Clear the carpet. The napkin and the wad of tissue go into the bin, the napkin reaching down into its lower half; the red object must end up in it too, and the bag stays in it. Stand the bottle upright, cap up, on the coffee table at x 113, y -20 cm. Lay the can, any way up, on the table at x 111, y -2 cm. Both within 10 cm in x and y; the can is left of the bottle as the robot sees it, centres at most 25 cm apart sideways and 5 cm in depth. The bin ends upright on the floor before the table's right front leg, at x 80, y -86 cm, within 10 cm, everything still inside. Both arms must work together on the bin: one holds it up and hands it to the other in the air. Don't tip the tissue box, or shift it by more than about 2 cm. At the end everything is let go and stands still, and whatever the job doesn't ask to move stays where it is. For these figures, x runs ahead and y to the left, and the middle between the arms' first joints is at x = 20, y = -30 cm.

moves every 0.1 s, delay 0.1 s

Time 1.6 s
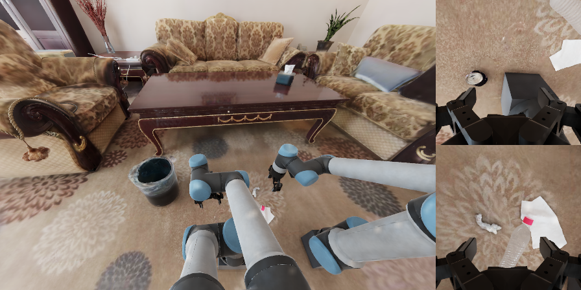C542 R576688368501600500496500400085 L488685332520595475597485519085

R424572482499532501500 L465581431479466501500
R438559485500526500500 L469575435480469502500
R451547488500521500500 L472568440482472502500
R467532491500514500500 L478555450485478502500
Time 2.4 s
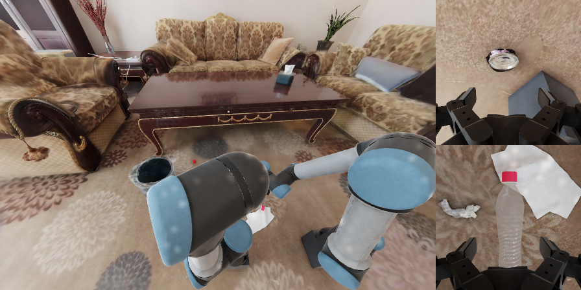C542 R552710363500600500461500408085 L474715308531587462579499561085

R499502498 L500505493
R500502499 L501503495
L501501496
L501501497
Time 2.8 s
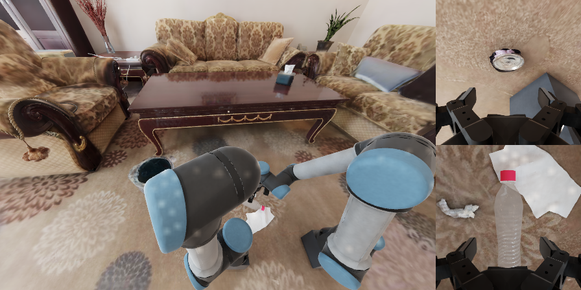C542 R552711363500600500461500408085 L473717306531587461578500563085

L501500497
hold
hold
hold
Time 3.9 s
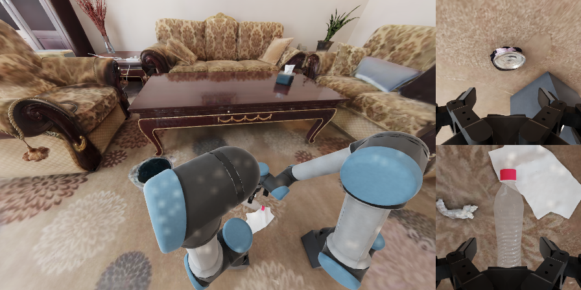C542 R552715363500600500461500408085 L473717305532587461578500563085

R502557498 L500552500
R502550498 L501553499
R502543498 L501550499
R501535498 L501542498
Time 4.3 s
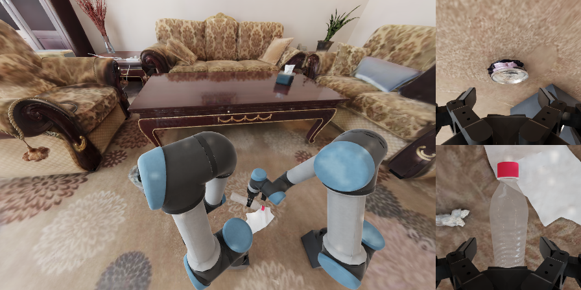C542 R552727363500600500461500408085 L473728305532587461578500563085

R501529499 L501535499
R501520499500501500486 L501524499499500500493
R500513500500501500486 L501515499500500500493
R500507500500501500477 L500509500500500500484
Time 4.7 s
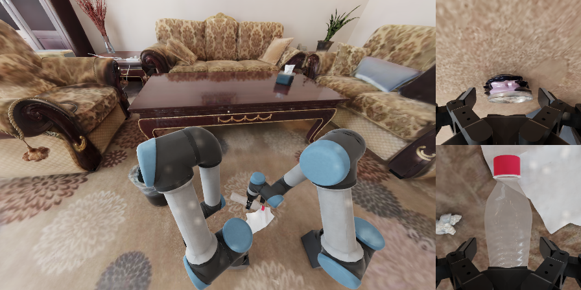C542 R552735362500600499460500408085 L474736305532586461578500563085

R500504500500501500477 L500505501500500500484
R500501500500500500479 L499502501500500500484
R500500500500500500485 L499500501500500500485
R499498501500500500483 L499499501500500500486
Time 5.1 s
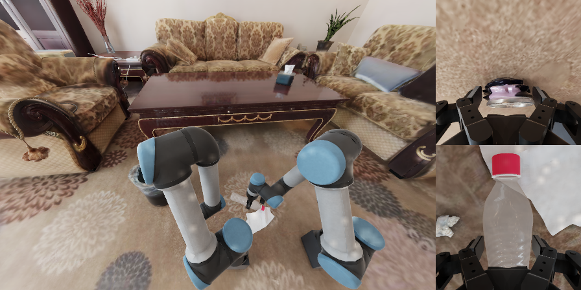C542 R552736362500600499460500408064 L474738305532586461578500563069

R500497500500500500487 L500498501500500500487
R500486500500500500460 L500486501500500500460
R500474500500500500460 L500475501500500500460
R500455500500500500460 L500456500500500500460
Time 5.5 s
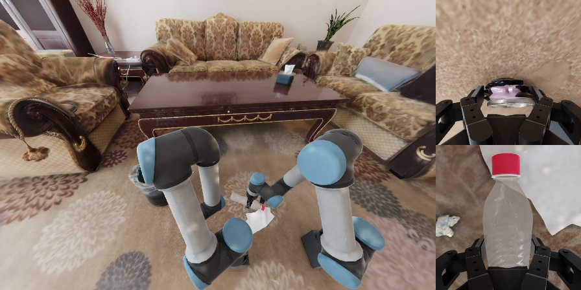C542 R552735362500600499460500408055 L474737305532586461578500563063

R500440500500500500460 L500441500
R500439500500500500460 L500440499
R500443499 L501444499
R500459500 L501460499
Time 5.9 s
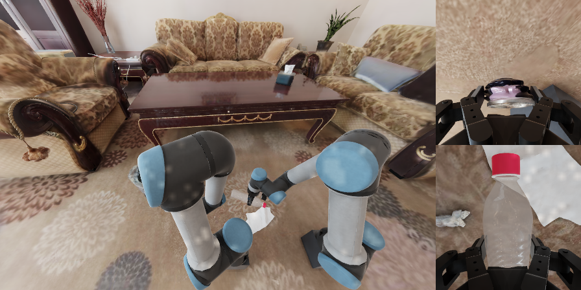C542 R552723363500600499460499408054 L473725305532586461578500563061

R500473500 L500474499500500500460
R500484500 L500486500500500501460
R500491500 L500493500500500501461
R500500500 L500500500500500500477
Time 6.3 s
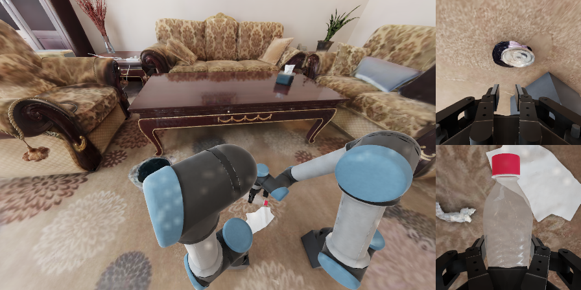C542 R552716362500600499460499408054 L474717305532586461578500563022

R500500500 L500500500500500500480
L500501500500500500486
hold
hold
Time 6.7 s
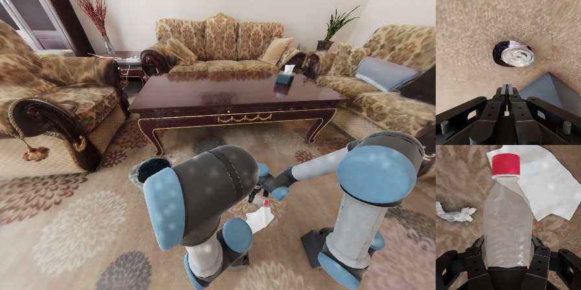C542 R552715363500600499460500408054 L474717305531586461578500563001

L500501500500505500514
L500502501501510500514
L500503502501516500533
R501502499 L500504503501520500533
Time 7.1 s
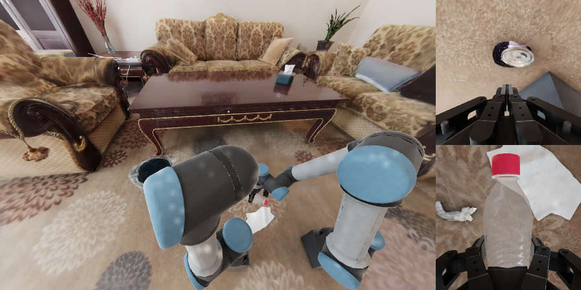C542 R552715363500600500460500408054 L473717305530586460580500560007

R501502499 L500504503500523500538
L500505503500524500536
L501505503499525500540
L501506503498525500536
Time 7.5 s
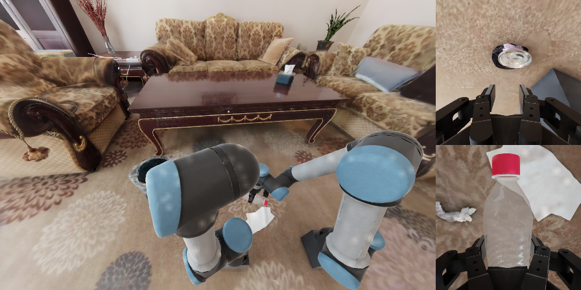C542 R552715362500600500460500408054 L473718306522587456589500545041

L501513503498524499536
L501521503498522499533
L500535502498517499519
L500547500499512499515
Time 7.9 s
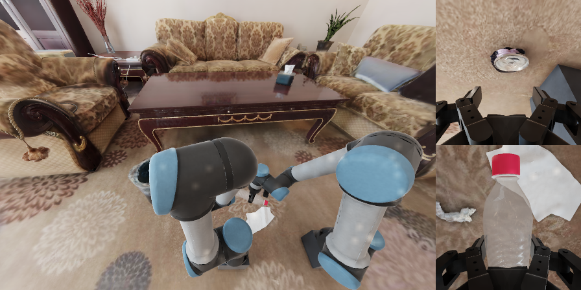C542 R552716362500600499460500408054 L473721307513586451596500527077

L500548499499507500500
L501545498499504500500
L501538498
L501533498
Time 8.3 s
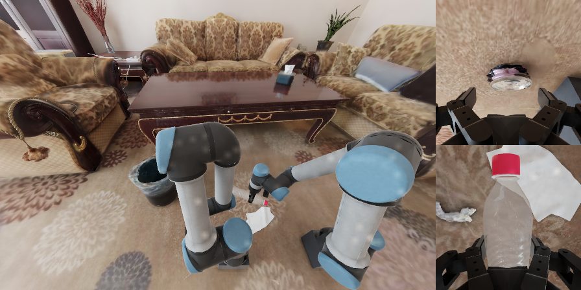C542 R552716362500600499460500408054 L473732308510586449598500519085

L501523498500500500491
L501515499500500500491
L500508499500500500482
L500504500500500500482
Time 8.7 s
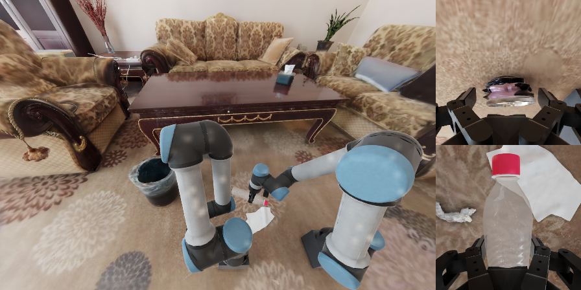C542 R552716362500600499460500408054 L474738307510585449598500519081

L500502500500500500483
L500501500500500500484
L500500500500500500477
L500499500500500500478
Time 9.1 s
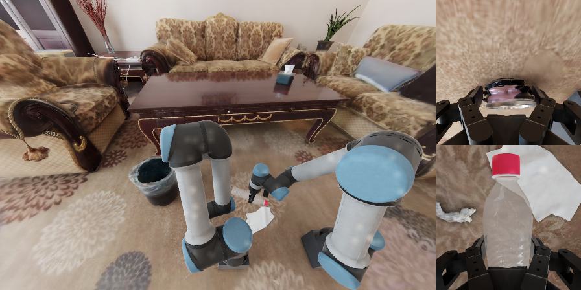C542 R552716362500600499460499408054 L474739307510585449598500519065

L501496501500500500460
L501497501500500500460
L501497501500500500460
L501497500
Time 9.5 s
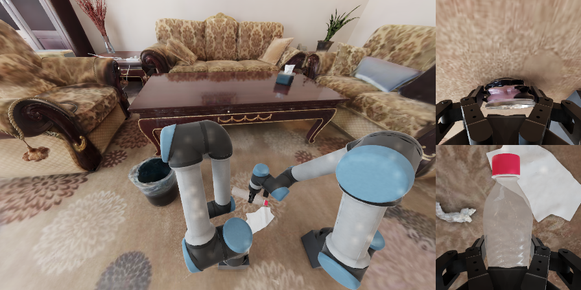C542 R552716362500600499460499408054 L474738307510585449598500519063

L500498500
hold
hold
hold
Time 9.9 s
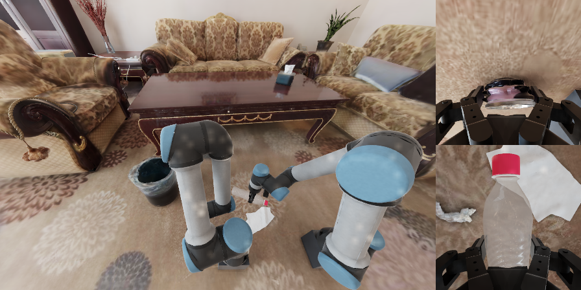C542 R552716362500600499460499408054 L474738307510585449598500519063

hold
hold
hold
hold
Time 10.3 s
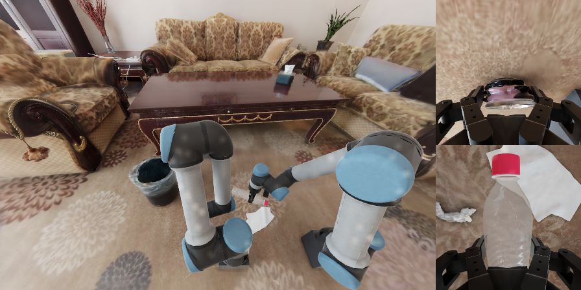C542 R552716362500600499460500408054 L474738307510585449598500519063

L500493499
L500485499
L500473499
L500464499
L500454499
L500447499
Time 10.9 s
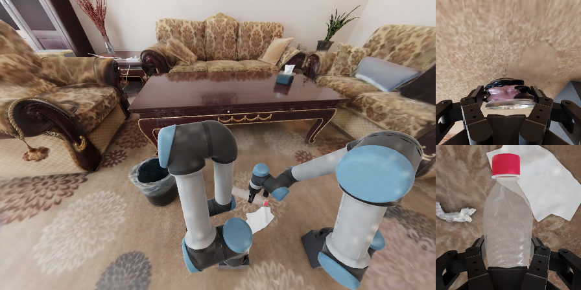C542 R552716362500600499460500408054 L474732307510585449598500519063

L500451499
L500456499
L500469500
L500481500
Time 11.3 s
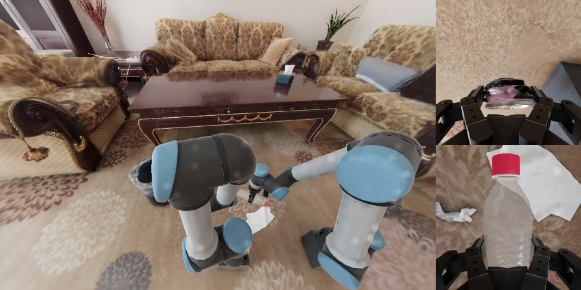C542 R552716362500600499460500408054 L474721307510585449598500519063

L500490501
L500495501
L499498502
L499499502
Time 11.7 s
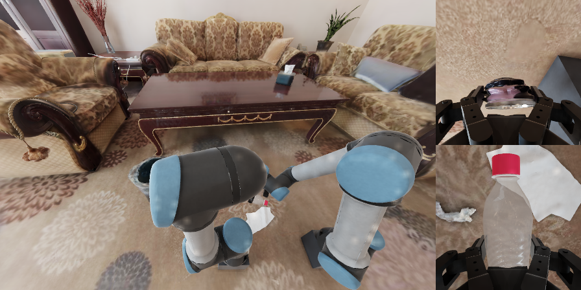C542 R552716362500600499460500408054 L474717307510585449598500519063

L499499502
hold
hold
hold
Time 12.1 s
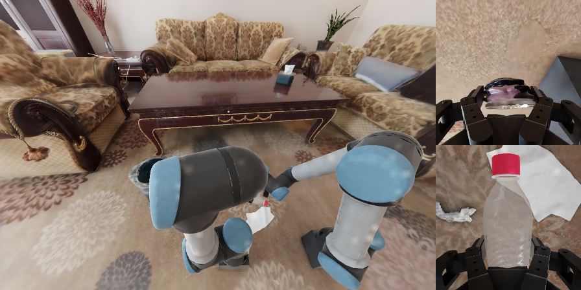C542 R552716362500600499460500408054 L474717307510585449598500519063

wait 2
R500491507502496501490 L501492506500498501490
R501483514504493502490 L502483512501495503490
R503466527508485504490 L505465525502491505490
R505452538511479505490 L507449536502487508490
R507436551516472506490 L509433549503482510490
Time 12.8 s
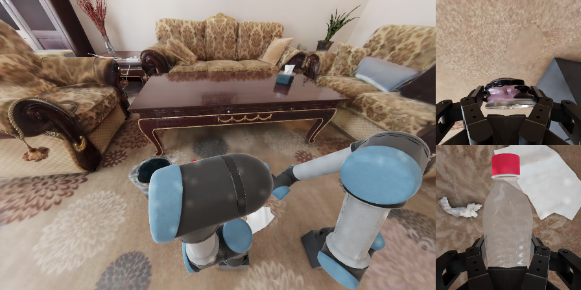C542 R552712366498600503465502406054 L474713310510586450597502523063

R508425560519468507490 L511422559504478512490
R509417566522465506490 L513416567505475513490
R509412569525463505490 L514413572506472514490
R509410571526462503490 L515414577507469515490
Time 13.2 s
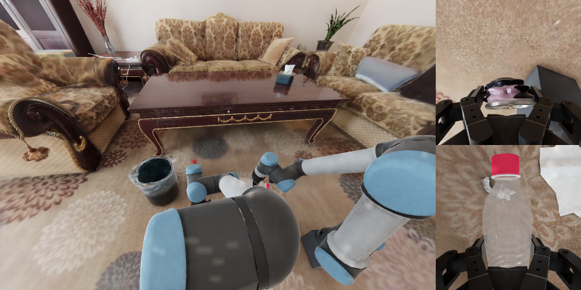C542 R554695379491598516489515402054 L476696324510588454591510539063

R509408572528462502490 L516416581508467515490
R509408572529463500490 L516419585509464515490
R509407573530464499490 L517423589510463515490
R510408573531464497490 L518427593511460514490
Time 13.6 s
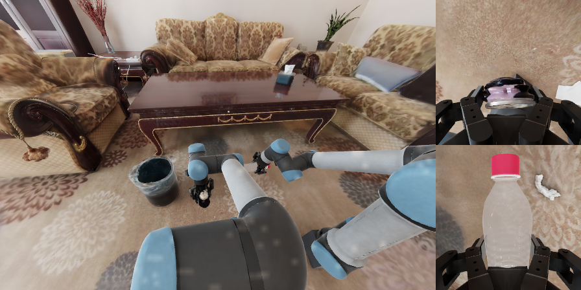C542 R556673396481592533519537409054 L479676343509592463576518563063

R510408574532465496490 L518431596512458513490
R510408574533466494490 L519435598513456512490
R510408575535467492490 L519438600514455511490
R510409575536468490490 L519440602514454509490
